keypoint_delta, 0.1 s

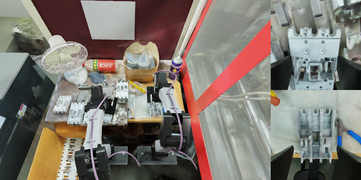R 152 843 387, -2 95 32, 100 1 3, 81. L -148 826 326, 13 87 48, 97 -2 -23, 73. Camera 921, 2 87 49, 100 -2 0

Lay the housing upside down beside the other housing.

R500486502505498510496497510 L500492502461502508541500490
